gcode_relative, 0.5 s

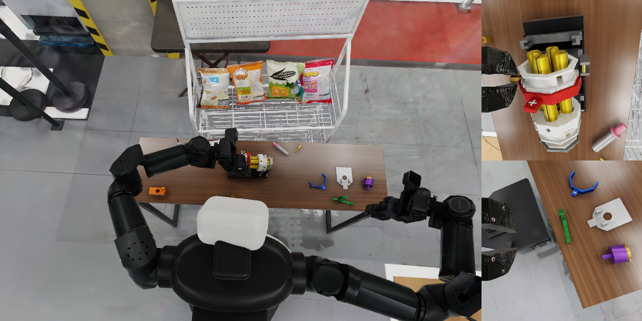R 228 -508 191, 3 20 -98, -36 -91 -20, 23. L 391 -20 106, -4 -32 -95, -1 -95 32, 11. Camera 4 -26 1327, 35 2 -94, 5 -100 -1

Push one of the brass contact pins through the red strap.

T1 G91 G1 X0.0 Y0.0 Z0.0 A0.0 B0.0 C0.0 S22.3
T2 G91 G1 X-0.8 Y0.4 Z-0.3 A0.1 B-0.4 C-0.4 S0.0
